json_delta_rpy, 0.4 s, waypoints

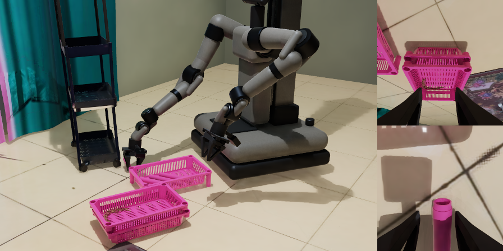R 533 -87 17, 18 17 -97, 98 -1 18, 39. L 343 312 214, 44 6 -89, -13 99 0, 37. Camera 938 1688 881, -33 -88 -34, -93 36 0

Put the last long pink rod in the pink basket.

{"right": {"position": {"x": 1.1, "y": -1.3, "z": -0.2}, "rotation": {"roll": 0.0, "pitch": -0.1, "yaw": -0.1}, "grip": 0.00}, "left": {"position": {"x": -0.1, "y": -0.1, "z": -0.2}, "grip": 0.42}}
